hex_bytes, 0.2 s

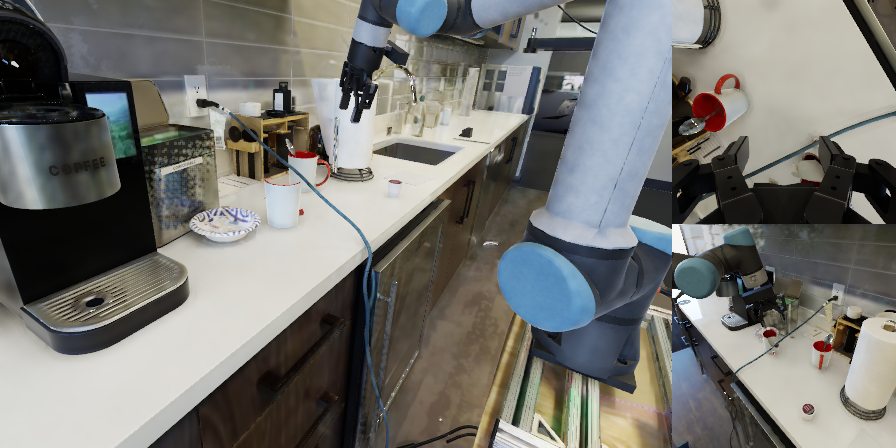R 40 108 904, -18 95 26, 38 31 -87, 62. Camera 378, 3 41 91, 100 -6 0

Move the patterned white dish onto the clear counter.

7D18037E08138067EA44B
